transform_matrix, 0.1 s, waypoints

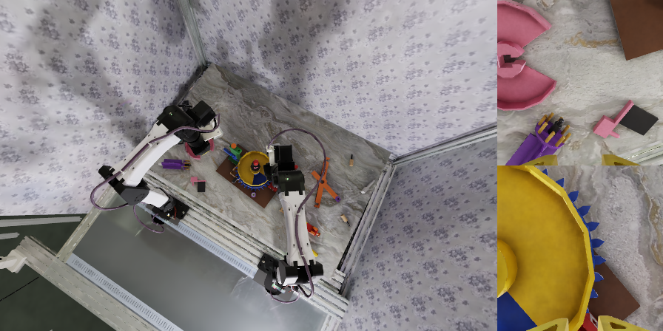R 365 -49 181, 28 25 -93, 68 -74 1, 12. L 286 240 216, 3 -1 -100, -43 -90 0, 18. Camera 168 -44 942, 20 11 -97, 50 -87 0
right matrix: 0.678 0.678 0.284 0.365 0.632 -0.735 0.246 -0.049 0.376 0.013 -0.927 0.181; gripper: 0.012
left matrix: 0.901 -0.433 0.029 0.286 -0.433 -0.901 -0.015 0.240 0.032 0.001 -0.999 0.216; gripper: 0.018

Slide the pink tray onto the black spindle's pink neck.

right matrix: 0.676 0.674 0.296 0.366 0.629 -0.738 0.245 -0.049 0.384 0.021 -0.923 0.181
left matrix: 0.999 -0.041 0.019 0.312 -0.043 -0.993 0.113 0.258 0.014 -0.114 -0.993 0.201; gripper: 0.019
